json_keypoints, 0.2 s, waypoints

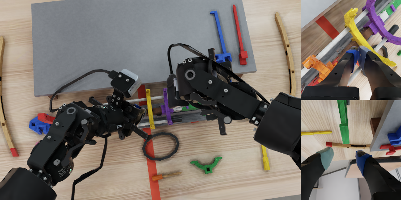R 309 -173 118, 7 -47 -88, 100 -1 8, 35. L 307 11 69, 21 -60 -77, -65 -68 35, 0. Camera 130 14 824, 26 -3 -97, -12 -99 0
{"right": {"points": [300.9, -115.9, 223.7, 281.2, -172.3, 116.0, 336.3, -173.0, 120.6]}, "left": {"points": [281.4, 82.6, 161.6, 300.7, 3.8, 72.7, 313.6, 17.3, 65.7]}}

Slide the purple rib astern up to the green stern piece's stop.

{"right": {"points": [296.3, -119.0, 246.2, 277.2, -161.6, 132.2, 332.3, -165.5, 137.9]}, "left": {"points": [281.3, 82.7, 161.6, 300.6, 3.8, 72.7, 313.5, 17.4, 65.7]}}
